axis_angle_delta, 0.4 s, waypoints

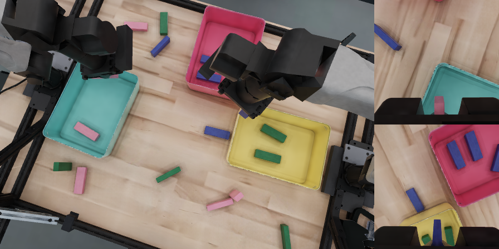R 50 -100 163, 7 13 -99, 92 -39 2, 12. L 46 285 94, 11 -29 -95, -94 -33 -1, 12. Camera -119 1 710, 16 5 -99, 31 -95 0

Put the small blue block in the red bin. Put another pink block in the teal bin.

right position: 6.5 3.1 0.1; rotation: 0.83 0.11 0.55 1.8; gripper: 0.0
left position: -1.5 2.0 -4.2; rotation: -0.13 0.01 -0.99 12.3; gripper: 0.0
